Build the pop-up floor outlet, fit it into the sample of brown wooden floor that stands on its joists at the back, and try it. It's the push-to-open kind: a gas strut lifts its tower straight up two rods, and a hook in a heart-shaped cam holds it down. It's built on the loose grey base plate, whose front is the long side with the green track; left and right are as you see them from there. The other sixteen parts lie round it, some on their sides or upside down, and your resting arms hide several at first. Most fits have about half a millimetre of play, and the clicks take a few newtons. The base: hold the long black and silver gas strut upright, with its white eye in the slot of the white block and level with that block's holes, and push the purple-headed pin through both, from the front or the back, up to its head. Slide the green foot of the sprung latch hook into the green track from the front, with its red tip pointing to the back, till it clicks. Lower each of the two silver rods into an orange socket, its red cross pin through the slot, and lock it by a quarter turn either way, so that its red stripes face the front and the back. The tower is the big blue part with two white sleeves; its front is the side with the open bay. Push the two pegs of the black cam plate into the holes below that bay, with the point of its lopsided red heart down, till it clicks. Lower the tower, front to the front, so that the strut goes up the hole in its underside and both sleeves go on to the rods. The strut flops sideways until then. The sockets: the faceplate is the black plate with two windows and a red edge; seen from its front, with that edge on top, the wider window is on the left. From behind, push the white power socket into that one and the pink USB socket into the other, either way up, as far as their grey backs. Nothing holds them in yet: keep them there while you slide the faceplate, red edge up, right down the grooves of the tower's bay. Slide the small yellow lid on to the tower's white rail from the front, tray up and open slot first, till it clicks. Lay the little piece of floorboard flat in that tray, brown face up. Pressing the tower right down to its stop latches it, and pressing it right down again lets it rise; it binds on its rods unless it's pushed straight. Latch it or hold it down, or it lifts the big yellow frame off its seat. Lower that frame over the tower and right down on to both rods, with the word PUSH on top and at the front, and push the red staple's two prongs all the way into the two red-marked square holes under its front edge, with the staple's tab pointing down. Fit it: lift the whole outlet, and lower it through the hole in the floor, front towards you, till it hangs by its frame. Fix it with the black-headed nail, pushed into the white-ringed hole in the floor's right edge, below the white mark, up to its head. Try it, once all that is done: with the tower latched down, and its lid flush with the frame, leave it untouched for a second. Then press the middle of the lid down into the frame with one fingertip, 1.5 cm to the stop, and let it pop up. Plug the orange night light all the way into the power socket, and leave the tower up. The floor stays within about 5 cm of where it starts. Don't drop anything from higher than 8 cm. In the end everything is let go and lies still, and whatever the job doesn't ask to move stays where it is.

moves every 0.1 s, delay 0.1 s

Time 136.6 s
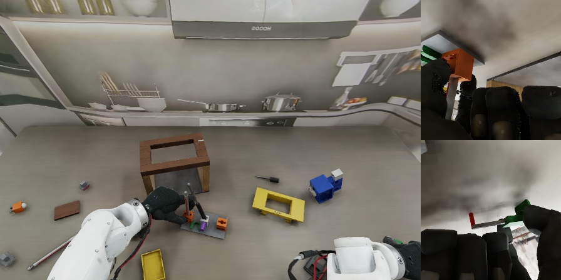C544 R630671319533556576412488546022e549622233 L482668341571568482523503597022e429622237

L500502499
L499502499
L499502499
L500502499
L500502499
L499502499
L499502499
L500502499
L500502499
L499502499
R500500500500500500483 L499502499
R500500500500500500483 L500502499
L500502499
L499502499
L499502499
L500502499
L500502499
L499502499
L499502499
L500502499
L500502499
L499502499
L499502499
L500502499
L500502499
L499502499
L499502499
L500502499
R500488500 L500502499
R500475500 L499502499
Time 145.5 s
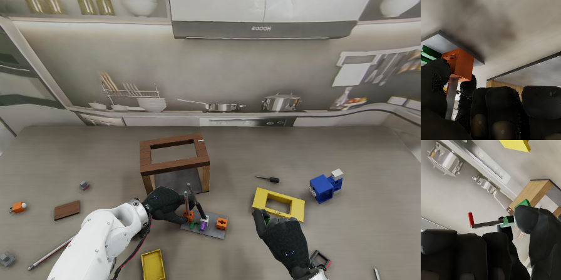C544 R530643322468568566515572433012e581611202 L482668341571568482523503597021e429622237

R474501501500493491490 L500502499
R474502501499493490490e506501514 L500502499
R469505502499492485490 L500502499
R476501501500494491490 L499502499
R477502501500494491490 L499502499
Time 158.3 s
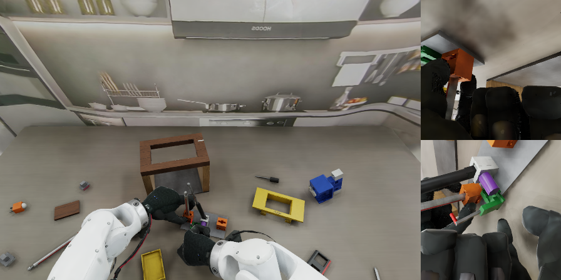C544 R490671320509592539592507462022e577616238 L482668341571568482523503597021e429622237

R503504508 L500502499
R502504508499501500500 L500502499
R502503507 L500502499
R502501504 L500502499
R502500502 L500502499
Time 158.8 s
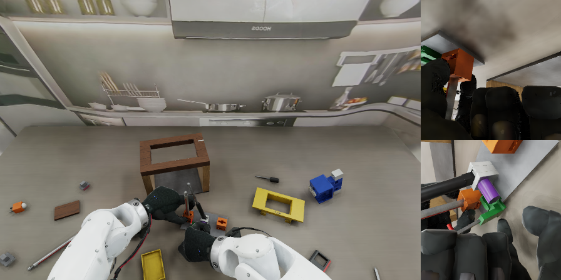C544 R491672323509592538592506461022e575616240 L482668341571568482523503597021e429622237

L500502499
L500502499
R502500501 L500502499
L500502499
L500502499
L500502499
L500502499
L500502499
L500502499
L500502499
L500502499
R500501503 L500502499
R500501505 L500502499
R500500506 L500502499
R499499506 L500502499
R500499507 L500502499
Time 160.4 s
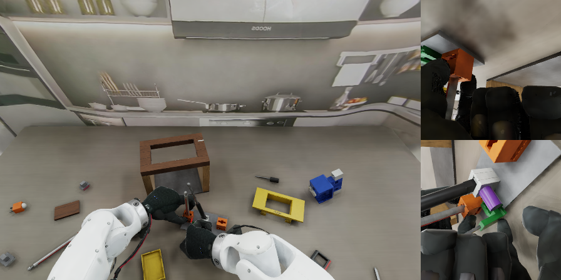C544 R492673325510592537592506461022e575616241 L482668341571568482523503597021e429622237

R500499507 L500502499
R500499507 L500502499
R500499507 L500502499
R500499506 L500502499
R500498505 L500502498
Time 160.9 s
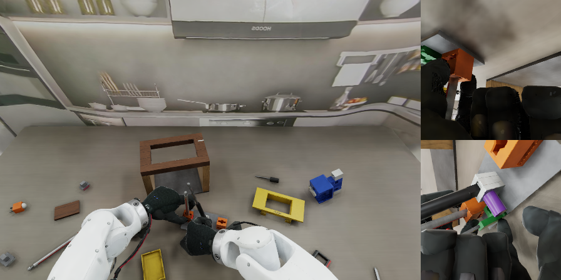C544 R491673327509593537592506461022e575616242 L482668342571568482522503597021e429622237

R501498504 L500502498
R501498504 L500502498
R501498504 L500502498
R501498504 L500502498
R501498504 L500502498
R501498504 L500502498
R501498504 L500502498
R501498504 L500502498
R501498504 L500502498
R501498504 L500502498
R501498504 L500502498
R500497499 L500502498
R500496495 L500502498
R499496492 L500502498
R499498491 L500502498
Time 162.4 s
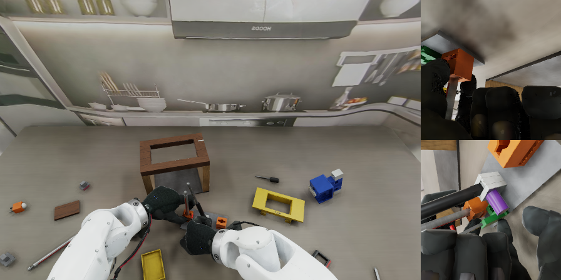C544 R491671326510592538592507461022e575616241 L482668342571568482522503597021e429622237

R498498491 L500502498
R499498491 L500502498
R499499491 L500502498
R499500492 L500502498
R499500495 L500502498
